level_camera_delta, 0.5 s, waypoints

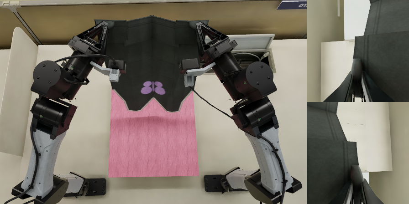R 114 513 357, -52 -17 84, 0 -98 -19, 11. L -122 519 363, 50 -15 85, -2 98 18, 12. Camera 1126, 0 95 31, 100 0 0

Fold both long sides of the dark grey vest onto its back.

R501503503500502499489 L495494492502498499488
